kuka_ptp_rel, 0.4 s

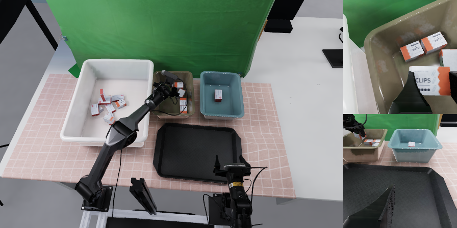R joints 1 -2 1 4 22 -4, 172 -286 139, 95 5 -31, 6 -100 1, 100. L joints -35 142 -133 26 50 -22, 563 11 105, 67 -5 -74, -30 -93 -21, 46. Camera -142 -46 1029, 51 3 -86, 6 -100 1

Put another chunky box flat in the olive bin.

L: PTP_REL {A1 -0.03, A2 -0.01, A3 0.51, A4 0.17, A5 -0.17, A6 -0.24}
L: GRIP(34.4)
